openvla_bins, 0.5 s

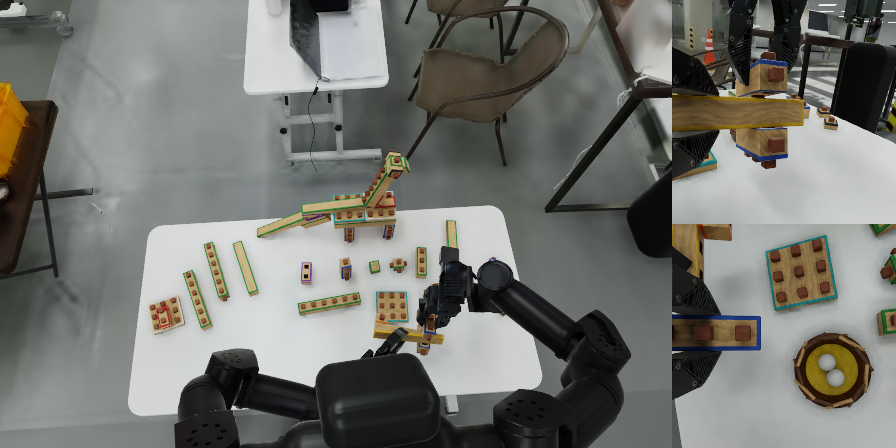R 256 268 1334, -7 55 83, 98 18 -4, 31. L 179 309 1342, 65 -46 61, -11 74 67, 31. Camera 1464, -1 -45 -89

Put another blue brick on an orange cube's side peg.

126 135 133 127 127 126 0 128 128 128 128 128 128 0
